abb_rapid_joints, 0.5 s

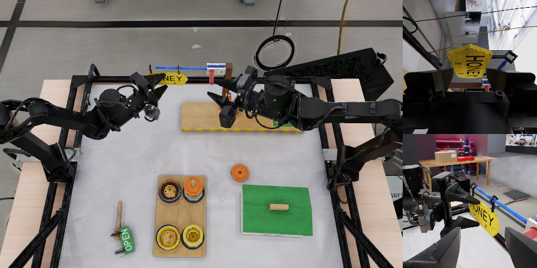R joints -15 79 53 15 14 2, 157 -35 291, 47 86 -17, 88 -48 0, 39. L joints 29 87 26 60 -16 91, 238 120 205, 70 -72 0, 0 -1 100, 58. Camera -314 8 1000, 43 -1 -90, 0 -100 1
T_ROB_R: MoveAbsJ [-15.1,79.0,53.4,15.5,13.5,2.0], vmax, fine, tool0;
T_ROB_R: g_MoveTo 38.5;
T_ROB_L: MoveAbsJ [29.0,86.6,26.4,59.5,-15.9,90.5], vmax, fine, tool0;
T_ROB_L: g_MoveTo 57.5;

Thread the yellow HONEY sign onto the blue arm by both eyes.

T_ROB_R: g_MoveTo 39.5;
T_ROB_L: MoveAbsJ [27.7,88.8,28.2,59.8,-17.4,90.6], vmax, fine, tool0;
T_ROB_L: g_MoveTo 46.7;
